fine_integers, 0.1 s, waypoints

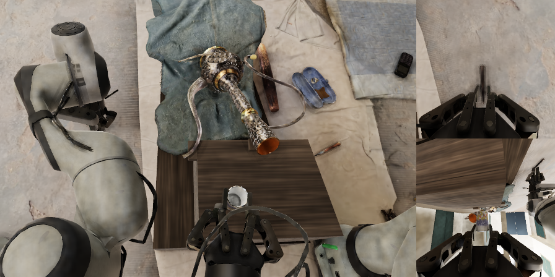R 84 -96 407, 92 -18 -34, 19 98 0, 35. L 379 246 19, -23 6 -97, 23 97 0, 24. Camera -1 -2 885, 37 -10 -92, -4 -100 9
8362,-9581,40657,1824,19108,-1267,3533,37898,24559,1893,-3365,-28798,-467,2417

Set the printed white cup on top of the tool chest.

8361,-9531,40641,1781,19132,-1312,3487,37806,24502,1412,-3399,-28811,-497,2400
